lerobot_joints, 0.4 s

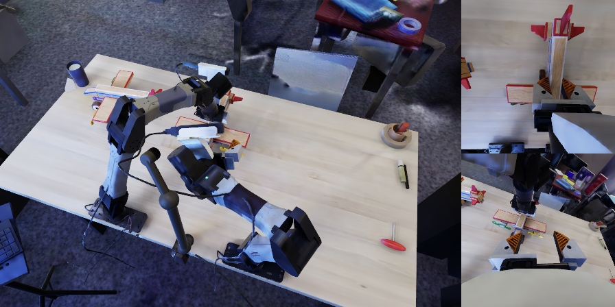R joints 68 65 52 -32 55 22, 249 -39 229, 91 5 -41, 19 -94 29, 95. L joints -28 118 103 -56 -9 -28, 432 41 109, 36 -1 -93, 1 -100 2, 31. Camera -246 -248 1037, 51 17 -85, 32 -95 0
{"right_j1.pos": 67.9, "right_j2.pos": 65.2, "right_j3.pos": 51.8, "right_j4.pos": -32.1, "right_j5.pos": 55.1, "right_j6.pos": 22.4, "right_grip.pos": 99, "left_j1.pos": -28.5, "left_j2.pos": 118.1, "left_j3.pos": 103.2, "left_j4.pos": -56.3, "left_j5.pos": -9.1, "left_j6.pos": -28.3, "left_grip.pos": 33}

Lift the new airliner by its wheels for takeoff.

{"right_j1.pos": 67.9, "right_j2.pos": 65.2, "right_j3.pos": 51.8, "right_j4.pos": -32.1, "right_j5.pos": 55.1, "right_j6.pos": 22.4, "right_grip.pos": 99, "left_j1.pos": -28.9, "left_j2.pos": 118.4, "left_j3.pos": 101.1, "left_j4.pos": -55.5, "left_j5.pos": -9.0, "left_j6.pos": -28.7, "left_grip.pos": 0}
